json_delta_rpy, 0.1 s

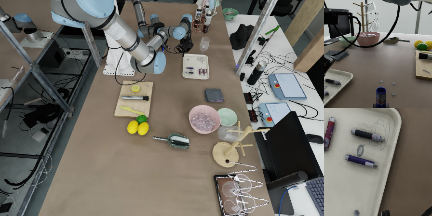R 524 56 89, 0 0 -100, -98 -22 0, 2. L 350 93 125, 31 -89 -34, -95 -33 0, 13. Camera 417 -1132 1011, -3 57 -82, 100 6 0

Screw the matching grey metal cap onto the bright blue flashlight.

{"right": {"position": {"x": -13.5, "y": 2.3, "z": 10.1}, "rotation": {"roll": -0.1, "pitch": 0.0, "yaw": -0.2}, "grip": 0.00}, "left": {"grip": 0.00}}
